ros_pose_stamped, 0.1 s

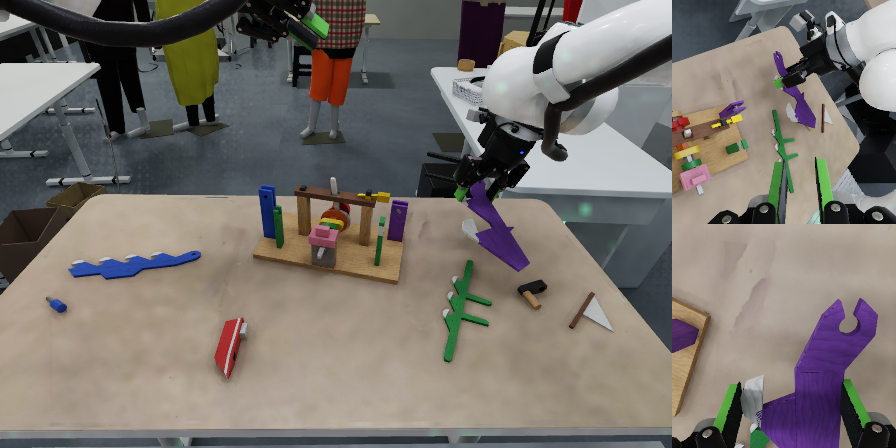R 588 -311 125, 15 20 -97, 19 -97 -17, 72. L 498 24 452, 19 -78 -59, -47 -60 65, 24. Camera -75 5 557, 79 -3 -61, -2 -100 2
right_pose: {position: {x: 0.5880, y: -0.3110, z: 0.1253}, orientation: {x: -0.988, y: -0.090, z: -0.085, w: 0.093}}
right_gripper: {position: 0.0724}
left_pose: {position: {x: 0.4979, y: 0.0243, z: 0.4517}, orientation: {x: 0.874, y: -0.176, z: 0.193, w: 0.410}}
left_gripper: {position: 0.0242}

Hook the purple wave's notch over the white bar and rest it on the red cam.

right_pose: {position: {x: 0.5786, y: -0.2924, z: 0.1461}, orientation: {x: -0.988, y: -0.014, z: -0.098, w: 0.121}}
right_gripper: {position: 0.0324}
left_pose: {position: {x: 0.4977, y: 0.0243, z: 0.4519}, orientation: {x: 0.874, y: -0.177, z: 0.193, w: 0.410}}
left_gripper: {position: 0.0235}
